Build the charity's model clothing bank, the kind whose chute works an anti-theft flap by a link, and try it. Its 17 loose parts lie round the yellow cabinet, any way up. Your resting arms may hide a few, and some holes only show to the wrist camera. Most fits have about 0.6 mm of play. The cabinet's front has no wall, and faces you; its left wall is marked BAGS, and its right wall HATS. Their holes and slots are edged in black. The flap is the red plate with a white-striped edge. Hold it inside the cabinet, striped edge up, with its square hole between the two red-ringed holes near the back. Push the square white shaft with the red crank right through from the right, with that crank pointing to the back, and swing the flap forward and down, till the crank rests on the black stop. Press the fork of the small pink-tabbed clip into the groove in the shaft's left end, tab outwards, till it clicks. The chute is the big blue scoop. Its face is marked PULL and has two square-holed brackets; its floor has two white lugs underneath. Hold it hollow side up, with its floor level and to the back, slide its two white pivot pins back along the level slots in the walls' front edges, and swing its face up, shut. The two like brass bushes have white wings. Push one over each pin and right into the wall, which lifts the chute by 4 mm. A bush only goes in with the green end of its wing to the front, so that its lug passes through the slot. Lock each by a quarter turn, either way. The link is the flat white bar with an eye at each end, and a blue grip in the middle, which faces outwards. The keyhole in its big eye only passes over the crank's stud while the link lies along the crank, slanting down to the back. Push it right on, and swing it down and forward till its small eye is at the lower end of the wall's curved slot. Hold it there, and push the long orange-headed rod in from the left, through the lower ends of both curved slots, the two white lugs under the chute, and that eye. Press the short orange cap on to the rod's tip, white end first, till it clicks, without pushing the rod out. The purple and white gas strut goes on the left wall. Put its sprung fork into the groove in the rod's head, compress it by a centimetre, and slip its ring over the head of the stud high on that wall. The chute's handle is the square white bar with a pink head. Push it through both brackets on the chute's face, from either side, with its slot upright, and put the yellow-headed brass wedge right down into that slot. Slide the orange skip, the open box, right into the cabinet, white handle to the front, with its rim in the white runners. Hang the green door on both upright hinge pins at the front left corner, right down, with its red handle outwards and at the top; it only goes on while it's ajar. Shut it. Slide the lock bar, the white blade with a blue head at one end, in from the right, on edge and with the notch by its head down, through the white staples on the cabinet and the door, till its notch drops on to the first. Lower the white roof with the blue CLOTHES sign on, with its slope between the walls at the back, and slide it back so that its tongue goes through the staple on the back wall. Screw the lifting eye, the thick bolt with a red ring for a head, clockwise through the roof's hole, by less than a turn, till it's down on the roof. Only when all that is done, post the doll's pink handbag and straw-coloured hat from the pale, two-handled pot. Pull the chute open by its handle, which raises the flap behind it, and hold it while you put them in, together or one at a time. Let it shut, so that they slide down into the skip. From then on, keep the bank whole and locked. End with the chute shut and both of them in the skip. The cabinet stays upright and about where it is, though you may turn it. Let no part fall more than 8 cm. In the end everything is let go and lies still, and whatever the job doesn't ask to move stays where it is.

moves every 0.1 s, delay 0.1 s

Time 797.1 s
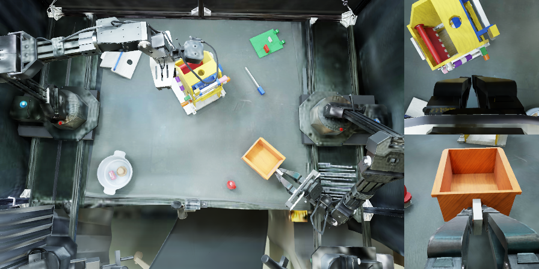C580 R560748267429525565568501574009 L479703331516599499493502600000

R448498538500511500492 L533513511498502519500
R448499537500510500493 L517508507499502510500
R448499537500510500492 L505507504499501503500
R449499536500510500492 L499502504
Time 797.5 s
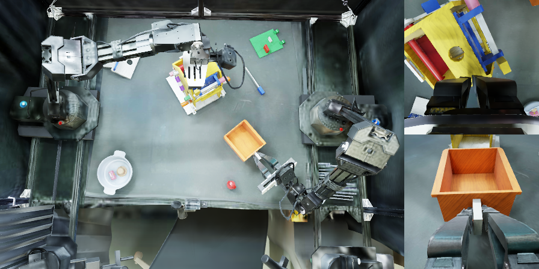C580 R542747281439524575578501563009 L490711333494600496496504600000

R449500534499510500492 L498501503
R459503526499508500492 L496498503
R469506520500506500492 L496496502
R480506511 L496496502
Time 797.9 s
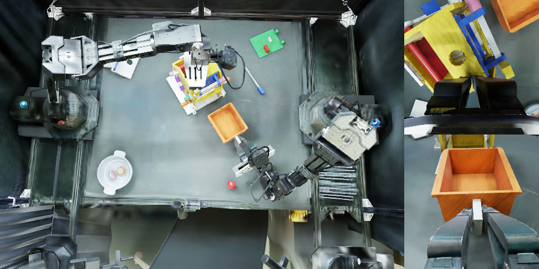C580 R527747295450525583585500552009 L490713334495600496496504600000

R487506506 L497496502
R493504500 L497496502
R495502497 L496497502
R496501496 L496496502
